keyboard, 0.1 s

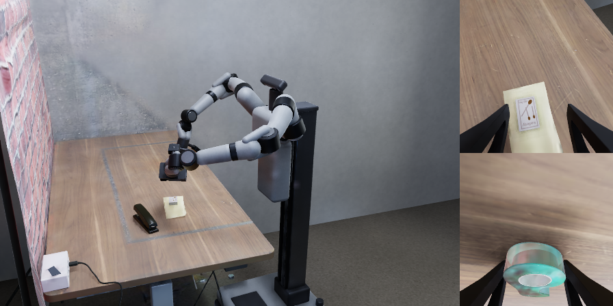R -264 801 2033, -29 94 -18, 53 0 -85, 51. L -216 697 1625, 3 64 77, 100 0 -4, 55. Base. Camera 819, 0 34 94, 100 0 0

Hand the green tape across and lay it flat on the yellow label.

R> r2 x10 L> z2
